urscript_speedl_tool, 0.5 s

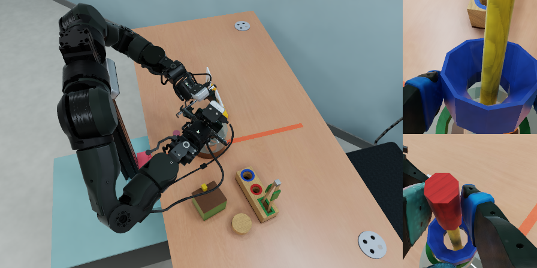R 46 654 533, 47 25 84, 78 31 -53, 16. L 33 740 574, 62 53 -58, -75 17 -64, 50. Camera 922, 0 82 57, 100 0 0

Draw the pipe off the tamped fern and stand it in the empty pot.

speedl(in_tool([-0.007, -0.002, 0.007, 0.00, 0.00, 0.00]), a=5) # right
rq_move(255) # right
speedl(in_tool([0.000, 0.000, 0.000, 0.00, 0.00, 0.00]), a=5) # left
rq_move(231) # left
